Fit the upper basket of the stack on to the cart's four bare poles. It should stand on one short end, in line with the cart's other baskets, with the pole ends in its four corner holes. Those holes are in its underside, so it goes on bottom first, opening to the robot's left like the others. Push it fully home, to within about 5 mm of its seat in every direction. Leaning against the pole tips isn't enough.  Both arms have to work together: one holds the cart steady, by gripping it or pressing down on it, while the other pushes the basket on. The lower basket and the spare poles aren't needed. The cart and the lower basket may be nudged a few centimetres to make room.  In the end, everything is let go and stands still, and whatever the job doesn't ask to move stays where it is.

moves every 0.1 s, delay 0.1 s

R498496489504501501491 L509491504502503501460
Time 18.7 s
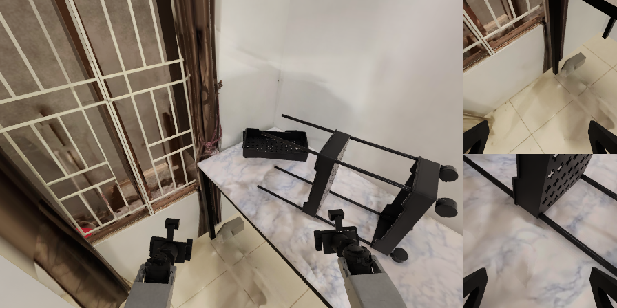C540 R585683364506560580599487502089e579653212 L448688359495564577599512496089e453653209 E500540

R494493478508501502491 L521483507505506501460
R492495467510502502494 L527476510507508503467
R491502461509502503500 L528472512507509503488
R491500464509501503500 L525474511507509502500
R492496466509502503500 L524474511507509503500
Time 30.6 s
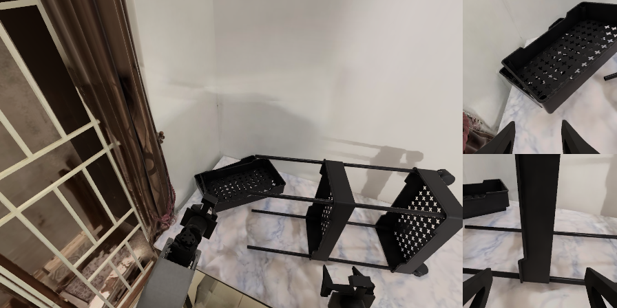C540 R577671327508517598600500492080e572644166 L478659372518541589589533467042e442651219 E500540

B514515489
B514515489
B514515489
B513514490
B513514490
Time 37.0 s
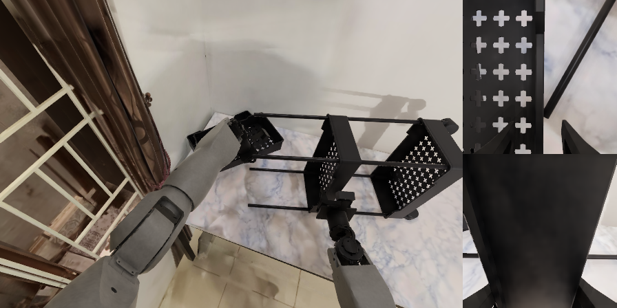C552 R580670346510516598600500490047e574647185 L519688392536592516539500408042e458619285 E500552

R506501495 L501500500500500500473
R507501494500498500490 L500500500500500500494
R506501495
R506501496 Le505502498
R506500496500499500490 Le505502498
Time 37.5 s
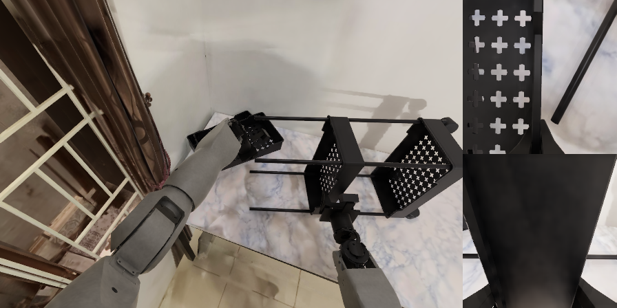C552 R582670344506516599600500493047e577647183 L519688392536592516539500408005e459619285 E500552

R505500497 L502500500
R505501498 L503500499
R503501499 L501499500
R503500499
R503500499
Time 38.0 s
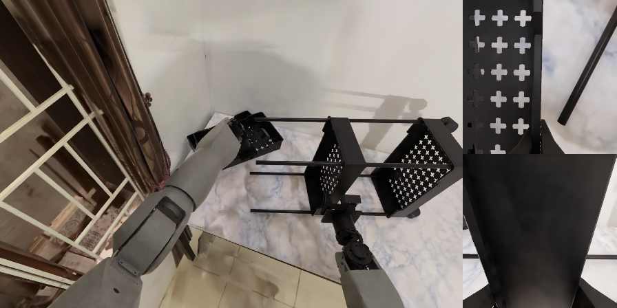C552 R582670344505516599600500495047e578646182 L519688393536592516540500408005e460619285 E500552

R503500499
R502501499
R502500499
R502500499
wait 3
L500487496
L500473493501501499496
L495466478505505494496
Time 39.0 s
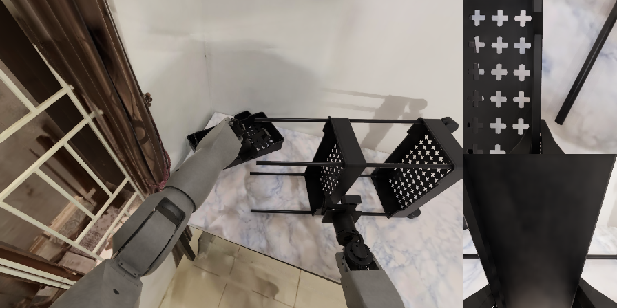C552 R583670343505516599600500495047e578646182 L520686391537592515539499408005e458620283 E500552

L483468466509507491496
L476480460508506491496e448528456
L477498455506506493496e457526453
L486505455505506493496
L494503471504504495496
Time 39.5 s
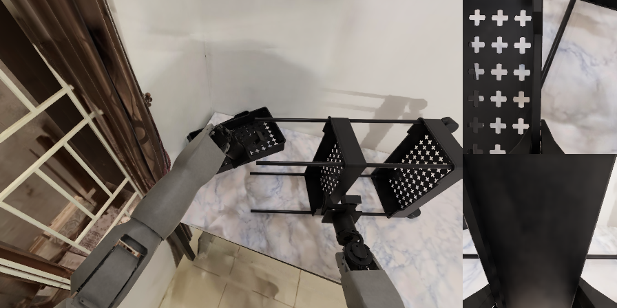C552 R583670343505516599600500495047e578646182 L514674375550584521530506405005e440630268 E500552

L500497473504504495496
L500489473507504494496
L500489465507504492496
L495499476504502496496
L496503472502501495496
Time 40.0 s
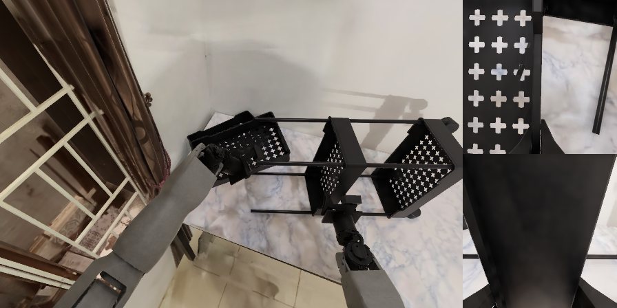C552 R583670343505516599600500495047e578646182 L516670362560576525524512404005e432636254 E500552

L498495468503501492496
L500488464505502489496
L501496473503502494496
L497497479500498491496
L495490479498495485496
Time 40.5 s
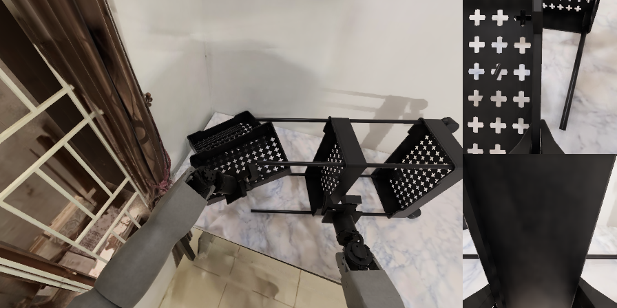C552 R583670343505516599600500495047e578646182 L515671346569567526524512404005e426640236 E500552

L492483484498494481496
L491487486496495482496
L490487490497497481496
L489481494499498480496
L487477498500498480496
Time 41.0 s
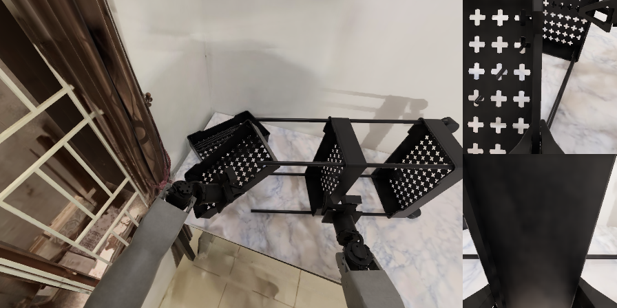C552 R583670343505516599600500495047e578646182 L508664341584544530534499406005e427643223 E500552

L486478499501499481496
L488480498502501480496
L490482497502502480496
L492484498503504481496
L494486497504505481496
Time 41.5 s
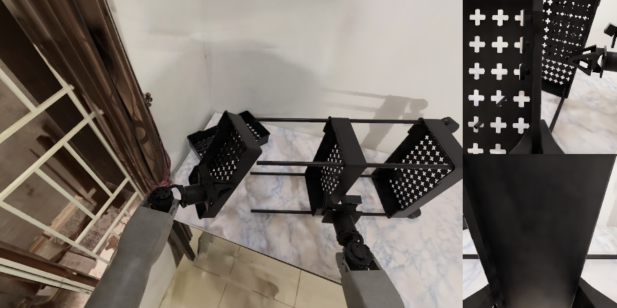C552 R583670343505516599600500495047e578646182 L501654341594513530532490406005e430645218 E500552

L498489497504507482496
L501490498505508482496
L505494498506509483496
L508497499507509484496
L511502499506509486496
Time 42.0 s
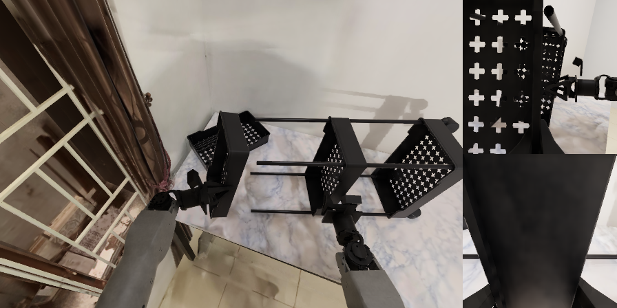C552 R583670343505516599600500495047e578646182 L500652337597482516514490402005e437646222 E500552

L513502500505508489496
L511501501505507491496
L507499502504505493496e498496518
L505498504503503495496e492495515
L503499502503503497496
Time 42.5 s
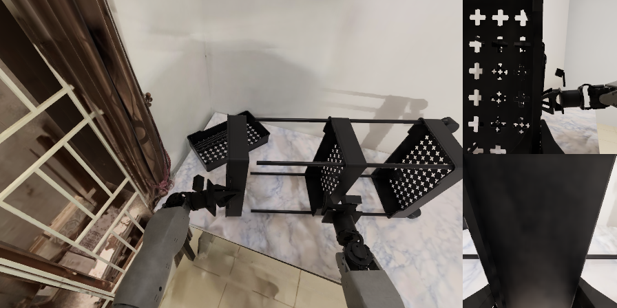C552 R583670343505516599600500495047e578646182 L506655335594465502500496400005e443647231 E500552

L498500504502502497496
L503500503502502496496
L505500501503503496496e494495514
L504497502502502497496e492495511
L500496503
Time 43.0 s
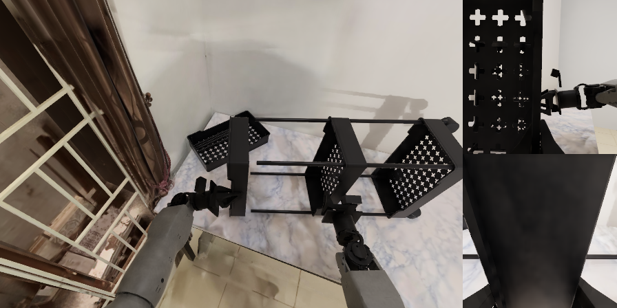C552 R583670343505516599600500495047e578646182 L508657335592461496496498400005e443645235 E500552

L494494505
L496495503
L499495502
L500496501
L500497501
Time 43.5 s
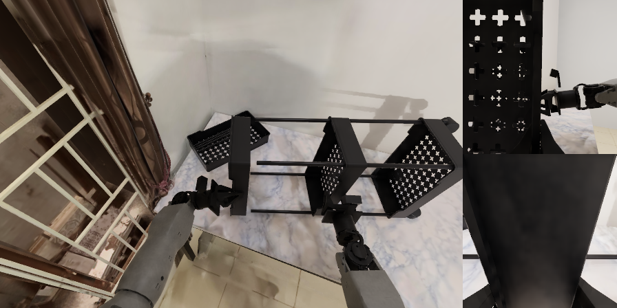C552 R583670343505516599600500495047e578646182 L508657336592461496496499400005e442645236 E500552

L500498501
hold
hold
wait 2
L504505503
L507508505500499500496
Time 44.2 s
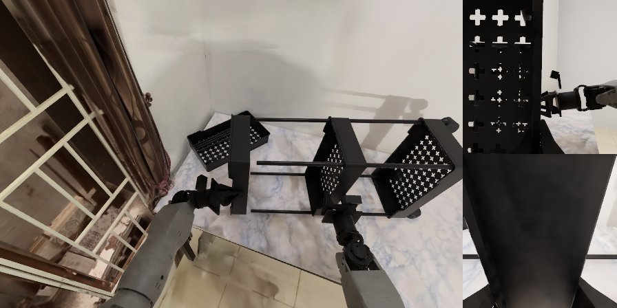C552 R583670343505516599600500495047e578646182 L508656336592461496495499400005e442645237 E500552

L508508507
L509506505e497496509
L508504504500499500496e492496509
L505504502
L500504501
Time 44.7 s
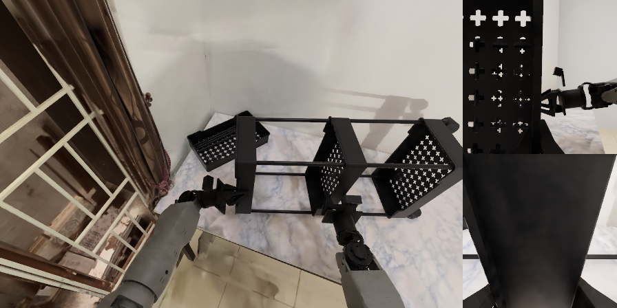C552 R583670343506516599600500494047e578646182 L512659338592460496496500400005e442644241 E500552

L504504500
L507504500e495497504
L506503500e492496505
L503503499
L498504500
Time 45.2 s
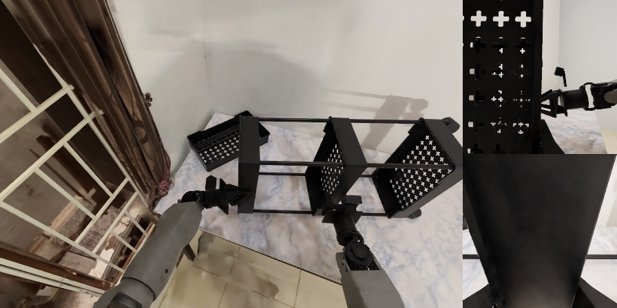C552 R583670343506516599600500494047e578646182 L514659338591460497497500400005e440643242 E500552

L498504500
L499504500
L499503500
L499502499
L499502500
L499502500
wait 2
L504501500
L507500500500501500496
L509499500
L509499501
L509500500500502500496e497496510
L511500500500504500496e497495513
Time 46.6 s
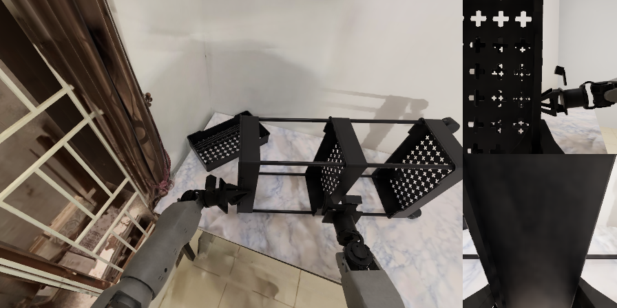C552 R583670343506516599600500494047e578646182 L515659339592460496496500400005e440642243 E500552

L508500500500504501496
R497499501 L505500500
R498500500 L504500498
R498499500 L504500498
R498499500 L504500498
R498500500 L504500498
L504500498
L504500499
L504500499
L503500499
L502500498
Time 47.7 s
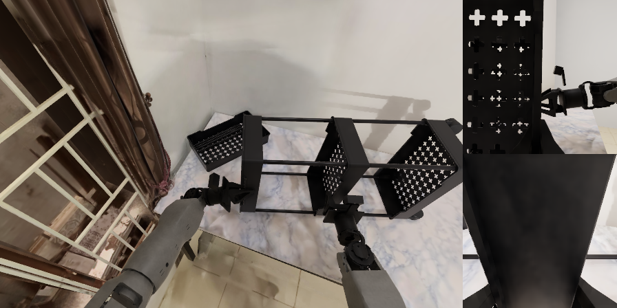C552 R585670343507515599600500493047e578646182 L517659339592460494494500400005e439641246 E500552

L502500498
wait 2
L499501499500499500496
L498501500500498500496
L497500500500498500540
L495499501500498500540
L492498501501497499531e488497500
L488498503501497499511e486496501
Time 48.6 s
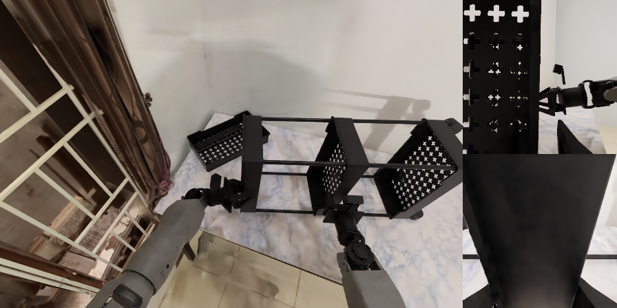C552 R584670343507515599600500493047e578646182 L518659339592461494494500400039e439641245 E500552

R499500500500500500534 L481498504501494499500
R499500500500500500534 L475497507501490499500
R500499492500501500530 L468496507502486499500
R507497484500503499510 L464500502501485499500
R507498475 L468499495500489499500
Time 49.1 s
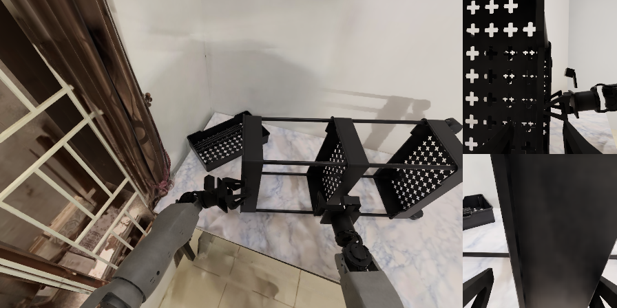C552 R581670343503516599600501496078e578646181 L513658340592460503504501400044e434641242 E500552

R505499473 L475496492500493500500
R506499476 L481493493501495500500
R506499481 L483493496502495499500
R506498486 L487495499501497499500
R506498488 L490496502
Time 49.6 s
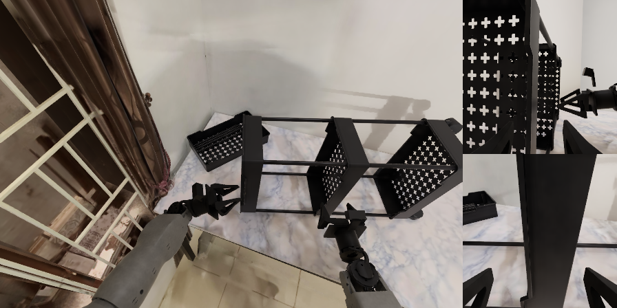C552 R581669331504516599600500496079e578642171 L505658336591461514515500401044e426642232 E500552

R506498490 L491497503
R506498491 L492496503501498499500
R507498492 L492496503
R507498492 L493497503
R507498492 L496498502
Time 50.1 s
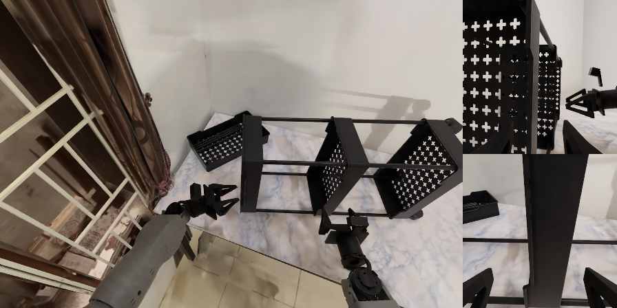C552 R581668327504516599600500496079e578641167 L503657336591461514516500401044e425641231 E500552

R506499495
R506499498
R507499500
R507499500
R504499500
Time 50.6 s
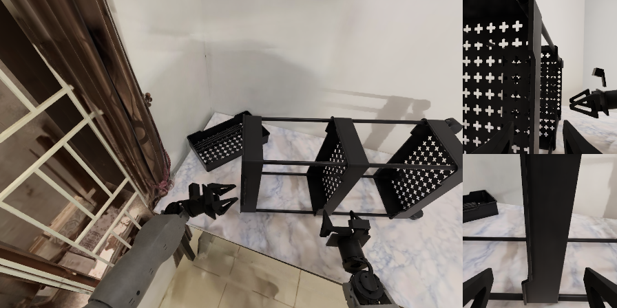C552 R581668325505516599600500495079e578640165 L502657337591460515516500401044e425641231 E500552

R502500500
hold
hold
hold
hold
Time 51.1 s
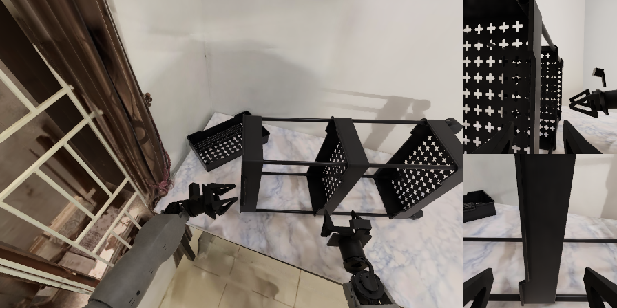C552 R582668325506516599600500494079e578640165 L502657337591460515516500401044e425641231 E500552

hold
hold
hold
hold
hold
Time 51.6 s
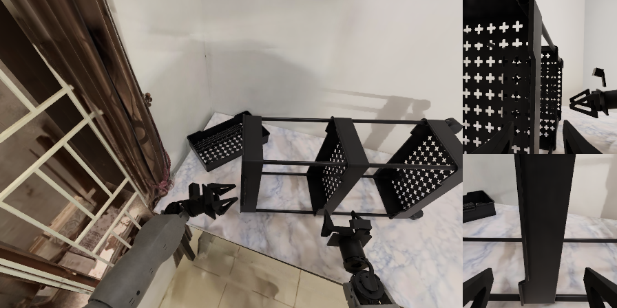C552 R582668325506516599600500494079e578640165 L502657337591460515516500401044e425641231 E500552

hold
hold
hold
hold
hold
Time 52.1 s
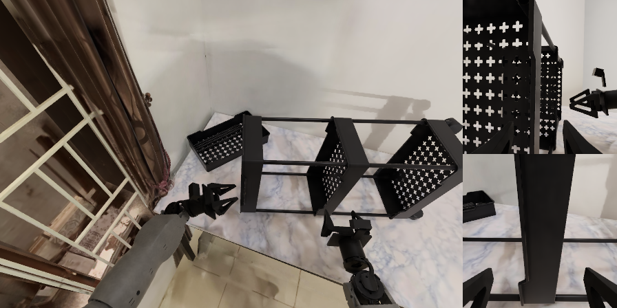C552 R582668325506516599600500494079e578640165 L502657337591460515516500401044e425641231 E500552

done
